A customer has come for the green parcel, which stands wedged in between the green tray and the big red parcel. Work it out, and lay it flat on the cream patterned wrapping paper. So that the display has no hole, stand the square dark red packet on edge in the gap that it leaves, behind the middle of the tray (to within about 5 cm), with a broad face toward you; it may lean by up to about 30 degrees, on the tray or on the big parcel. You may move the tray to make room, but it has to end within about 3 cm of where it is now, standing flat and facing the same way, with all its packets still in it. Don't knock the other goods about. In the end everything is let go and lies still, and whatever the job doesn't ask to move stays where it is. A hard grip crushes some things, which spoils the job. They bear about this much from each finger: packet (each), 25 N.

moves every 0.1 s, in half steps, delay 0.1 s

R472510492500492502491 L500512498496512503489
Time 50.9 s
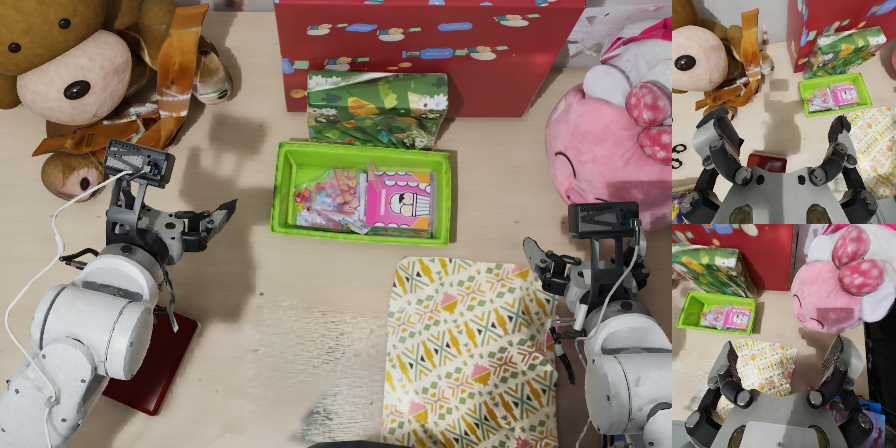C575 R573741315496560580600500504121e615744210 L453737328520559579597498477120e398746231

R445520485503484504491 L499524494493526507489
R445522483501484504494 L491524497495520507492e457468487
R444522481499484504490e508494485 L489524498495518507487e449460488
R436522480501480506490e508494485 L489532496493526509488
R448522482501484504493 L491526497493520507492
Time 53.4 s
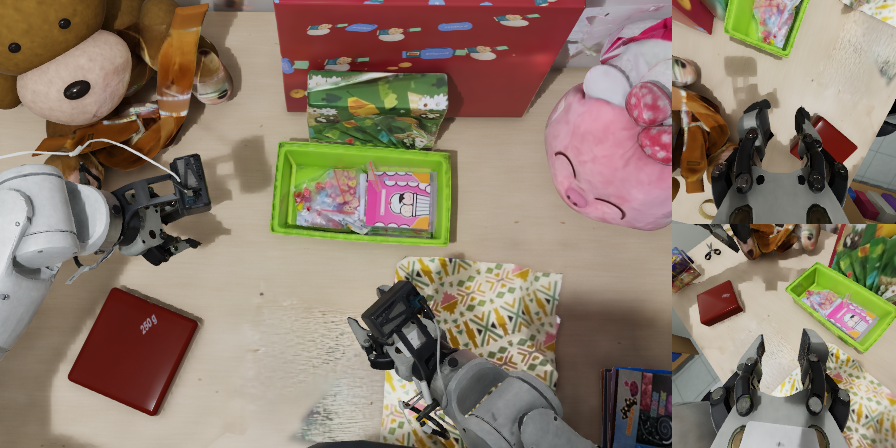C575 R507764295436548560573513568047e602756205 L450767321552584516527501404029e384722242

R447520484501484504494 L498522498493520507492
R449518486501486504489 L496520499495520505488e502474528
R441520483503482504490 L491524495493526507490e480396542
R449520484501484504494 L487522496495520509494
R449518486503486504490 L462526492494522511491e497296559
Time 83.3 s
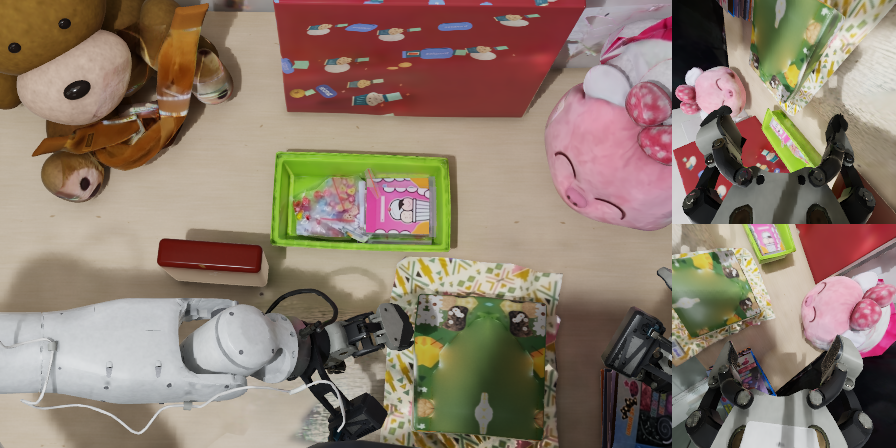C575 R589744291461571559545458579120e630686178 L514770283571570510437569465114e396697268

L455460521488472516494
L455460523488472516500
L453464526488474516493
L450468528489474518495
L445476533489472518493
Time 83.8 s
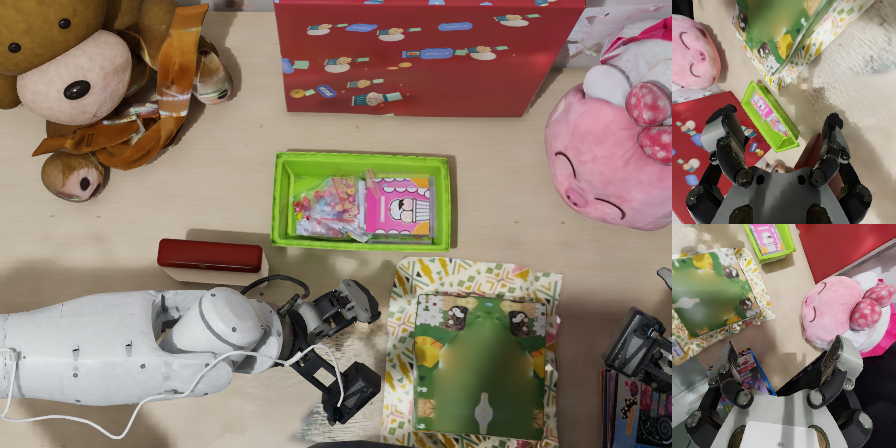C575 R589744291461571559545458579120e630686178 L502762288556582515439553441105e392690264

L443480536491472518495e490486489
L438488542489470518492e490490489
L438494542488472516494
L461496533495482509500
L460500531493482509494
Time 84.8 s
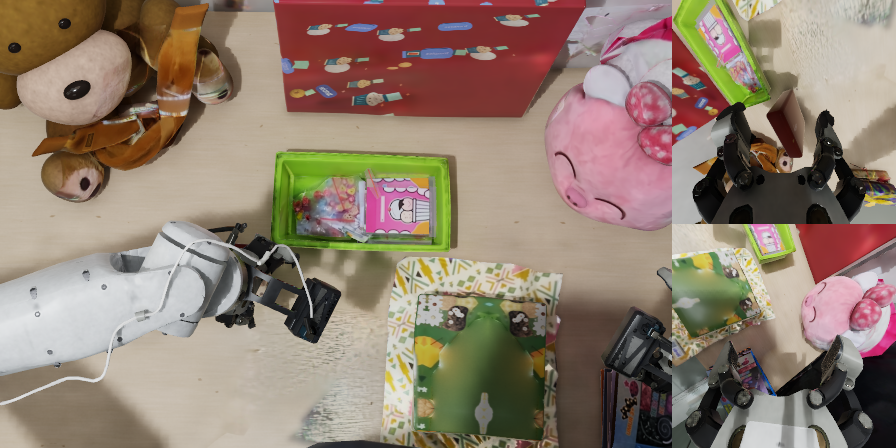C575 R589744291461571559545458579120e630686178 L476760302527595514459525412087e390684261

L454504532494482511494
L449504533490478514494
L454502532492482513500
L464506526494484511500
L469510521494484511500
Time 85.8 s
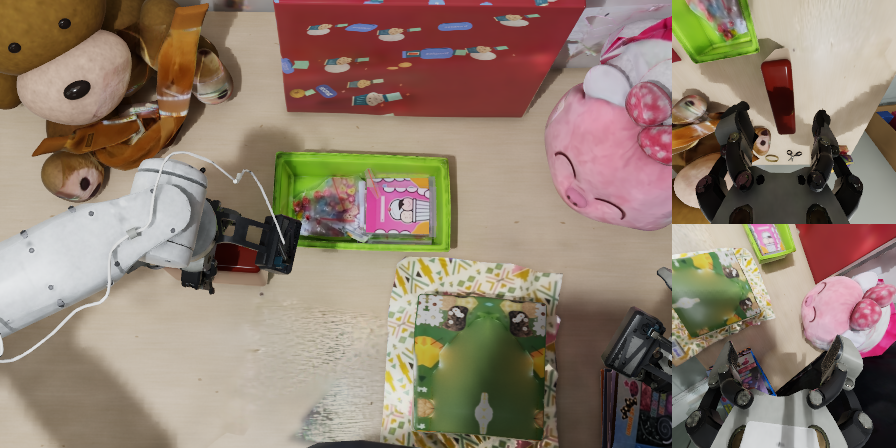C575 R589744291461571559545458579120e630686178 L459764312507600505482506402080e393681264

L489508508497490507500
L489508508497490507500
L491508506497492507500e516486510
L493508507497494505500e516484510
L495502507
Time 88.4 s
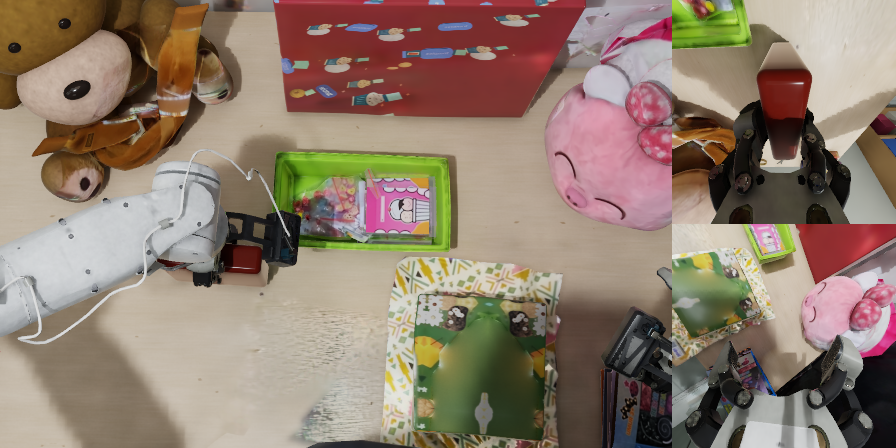C575 R589744291461571559545458579120e630686178 L457777313501600500493501400040e399683269

L521380517
L521378517
L514426512
L506470509
L498496502
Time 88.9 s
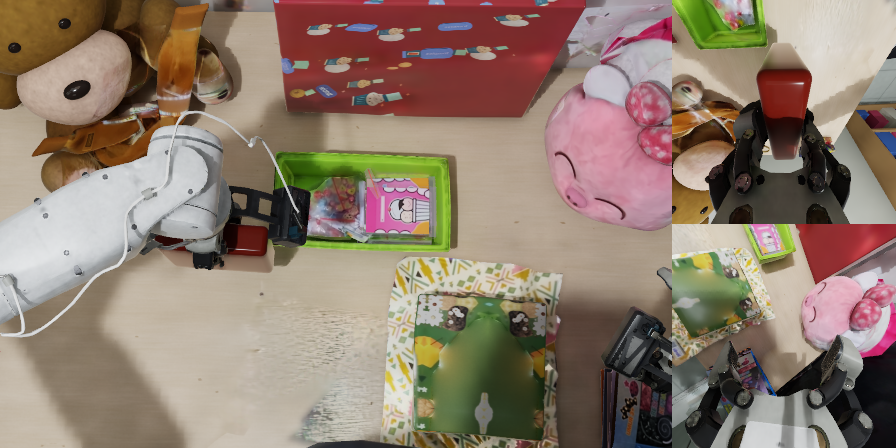C575 R589744291461571559545458579120e630686178 L461756314501600501493501400040e401674268

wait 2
L529494503504500501500
L558492505506498501500
L576490506508500499500
L576490508508500499500
L576492506508500499500e558476521
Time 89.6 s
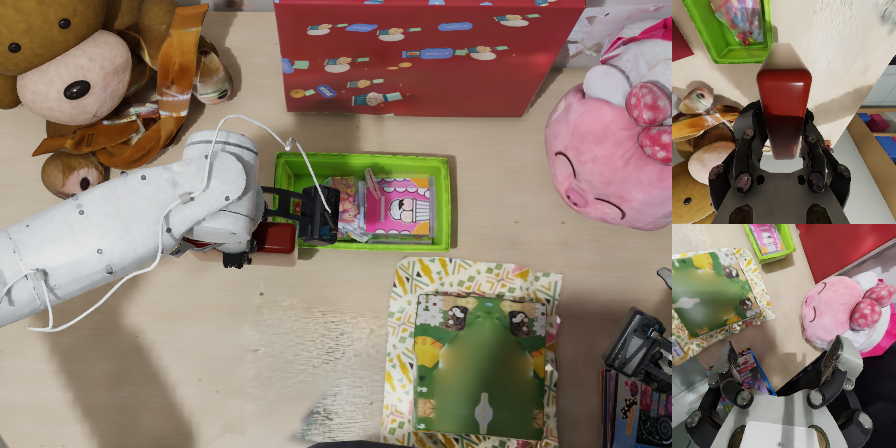C575 R589744291461571559545458579120e630686178 L472754315501600505494505400040e407673272

L576494504508500499500e562474518
L570490509508500501500
L573490511508500501500
L571490513508500499500
L567494524508500499500
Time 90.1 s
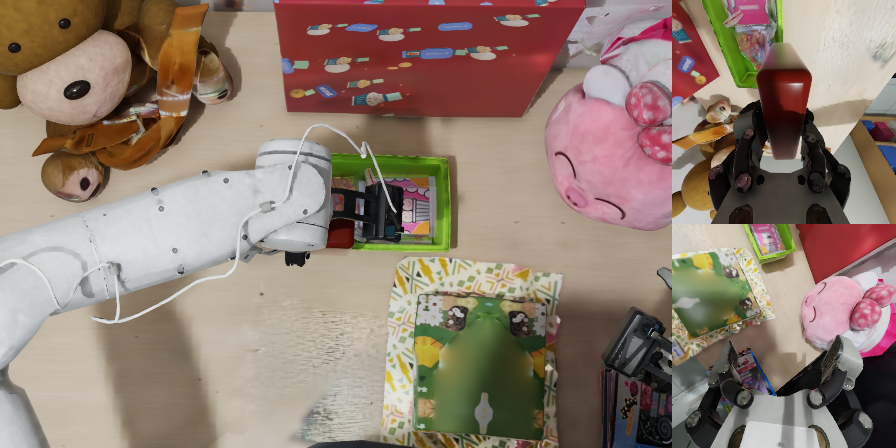C575 R589744291461571559545458579120e630686178 L490752317501599512494512401040e422669277

L563496537510500498500
L548498533508500499500e552492506
L536498545508498499500e545496505
L525498565510498500500
L522500563510498500500
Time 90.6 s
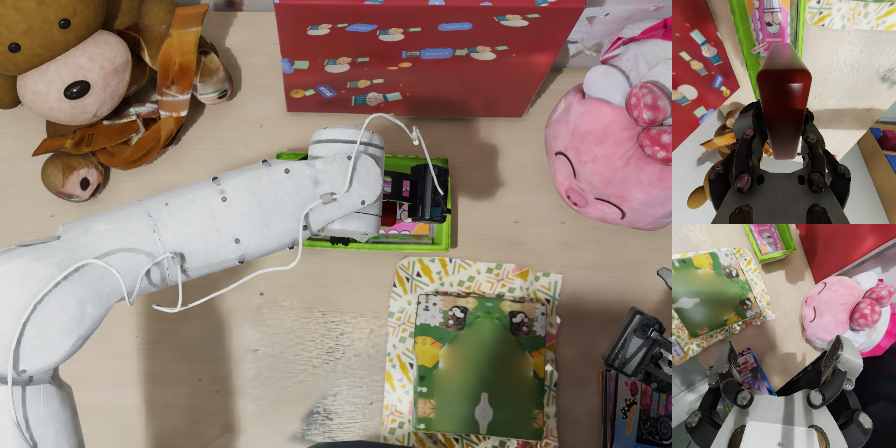C575 R589744291461571559545458579120e630686178 L503751326502598519495519402040e435669279

L518504562508498499500
L517504568508498499500
L514504575508498501500
L516506572508498501500
L514508573510498498500
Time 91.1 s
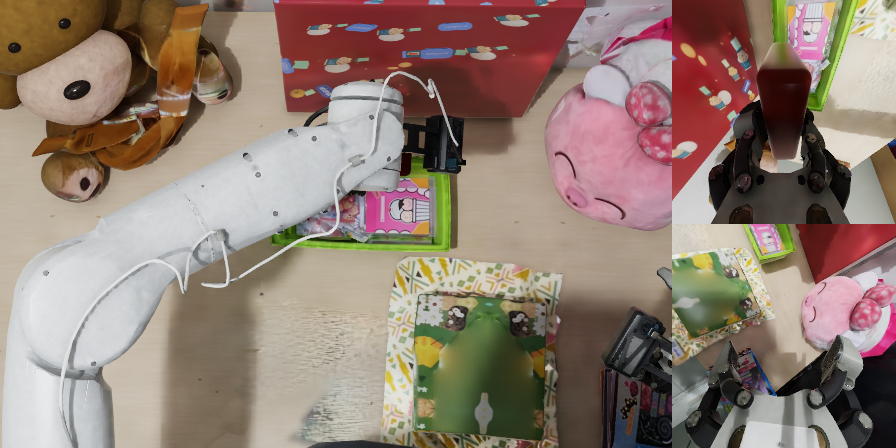C575 R589744291461571559545458579120e630686178 L508752345502596528495528404040e446674281

L512510565508498499500
L508532549
L506552538504498499500
L502570522e519554503
L500576510
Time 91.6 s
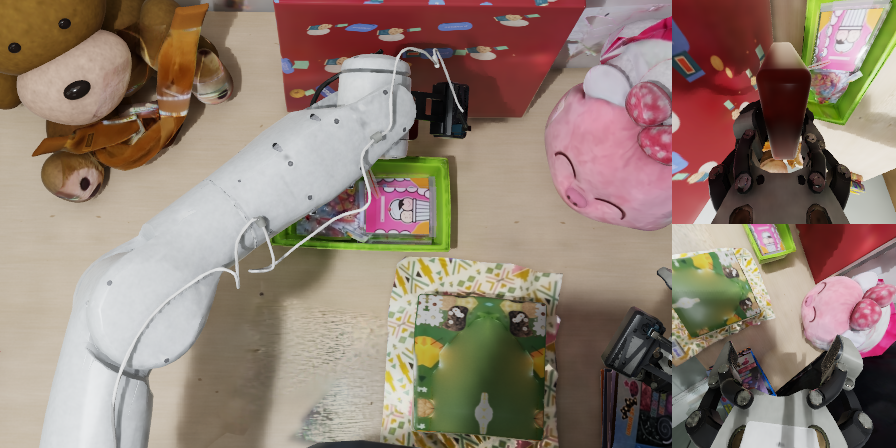C575 R589744291461571559545458579120e630686178 L510758357502594533496533406040e455682281

L504556499
L502554500
L499562506
L498554502
L498536498
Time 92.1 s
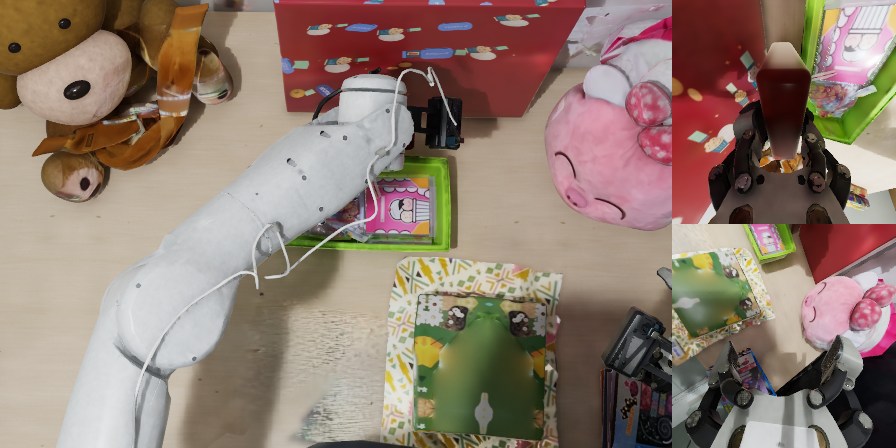C575 R589744291461571559545458579120e630686178 L510773358502595532496533405041e458692281

L500528498
L500520498500500500529
L500510498500500500529
L500502500500500500521
L500502500500500500505
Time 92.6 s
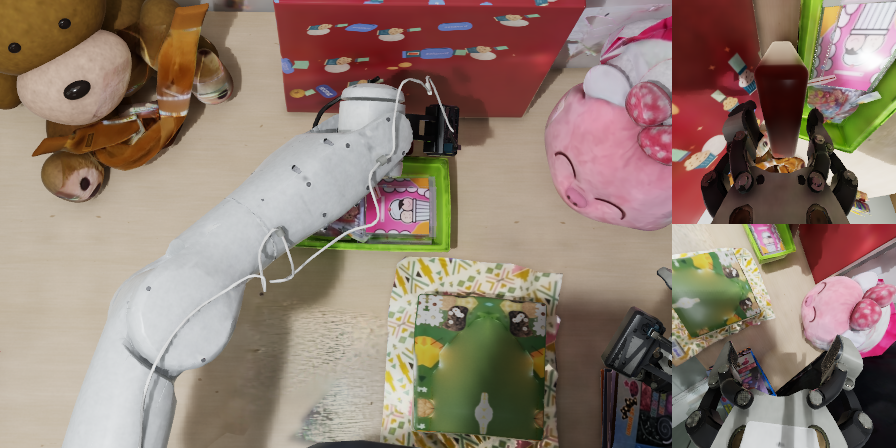C575 R589744291461571559545458579120e630686178 L510778358502595532497532405068e459694281

hold
hold
hold
L499458484500500500526
L499414470500500500526
L501382469502502500540
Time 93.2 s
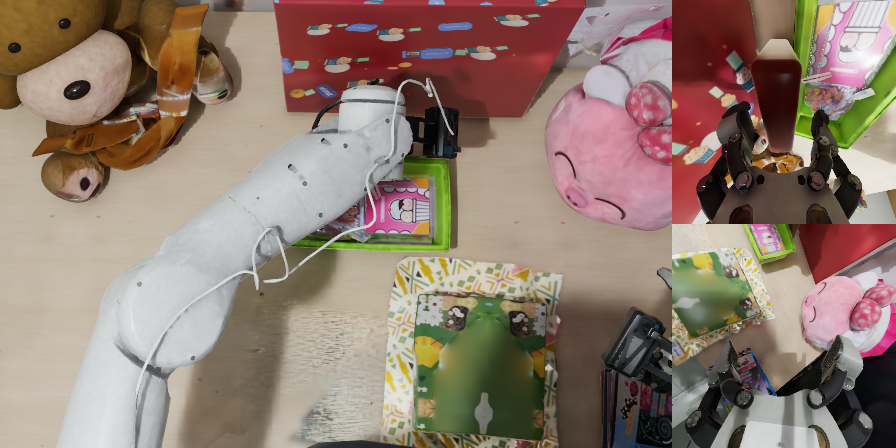C575 R589744291461571559545458579120e630686178 L509771354501595532497532405091e456691282

L503382467502502500530e448442502
L503428481502502498519e466472501
L509472492499502496505
L502496498
hold
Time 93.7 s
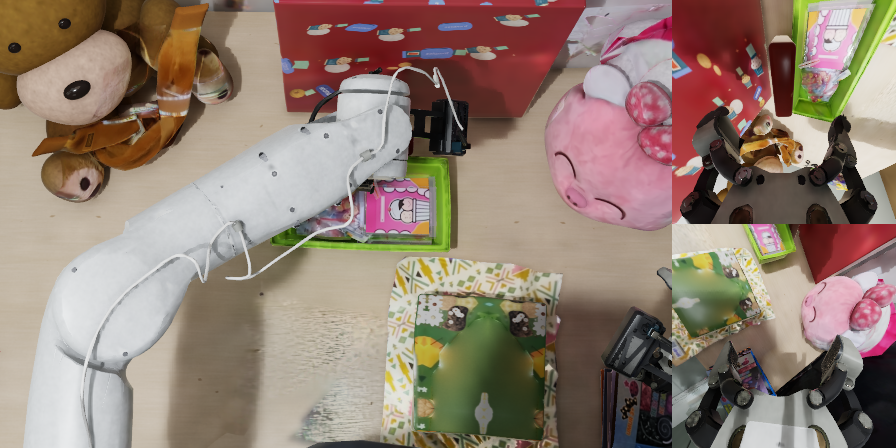C575 R589744291461571559545458579120e630686178 L510757350502595532496532405120e448682282

hold
hold
hold
hold
hold
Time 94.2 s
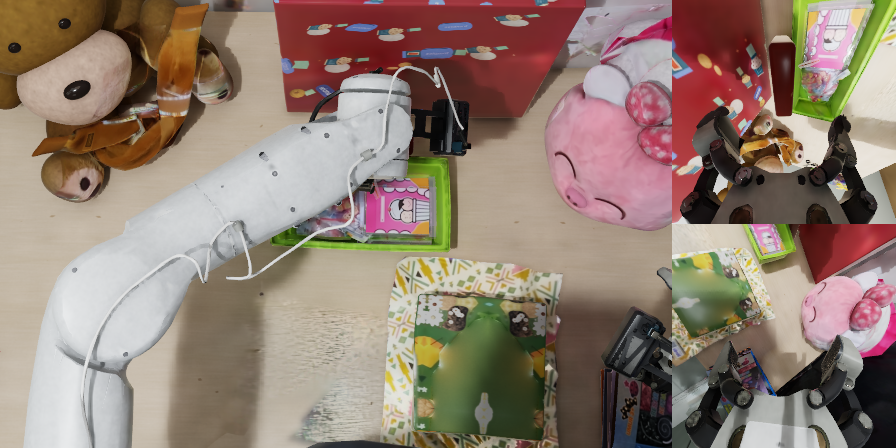C575 R589744291461571559545458579120e630686178 L510756350502595532496532405120e448682282

hold
hold
hold
hold
hold
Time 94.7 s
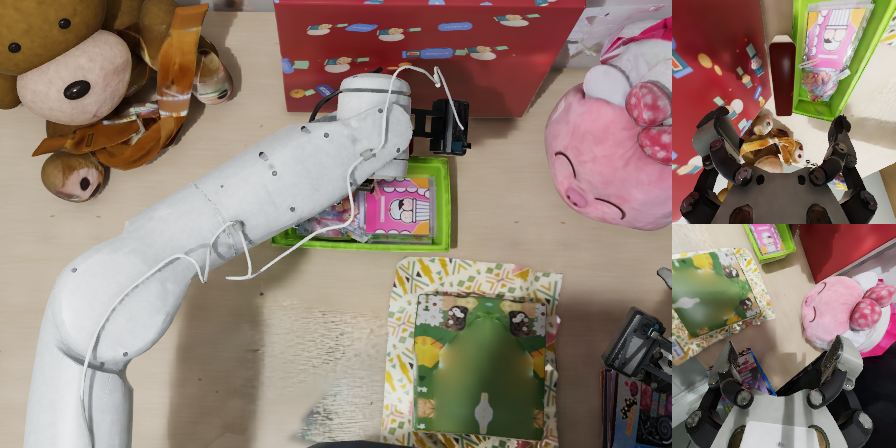C575 R589744291461571559545458579120e630686178 L510756350502595532496532405120e448682282

hold
hold
hold
hold
hold
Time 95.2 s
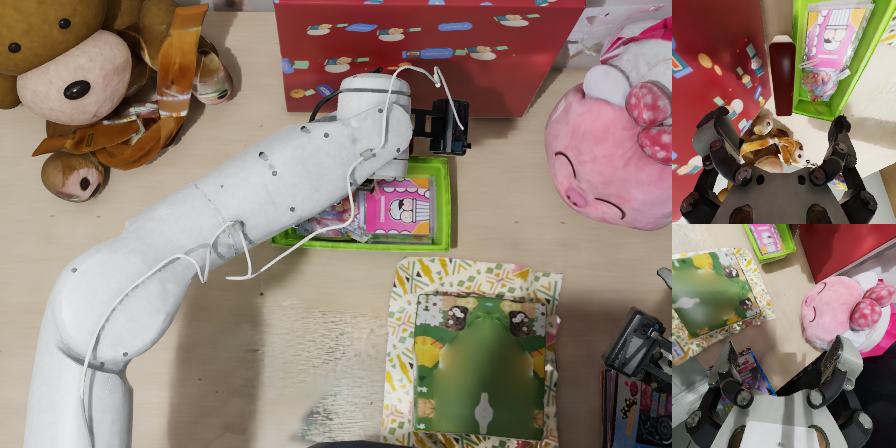C575 R589744291461571559545458579120e630686178 L510756350502595532496532405120e448682282

done
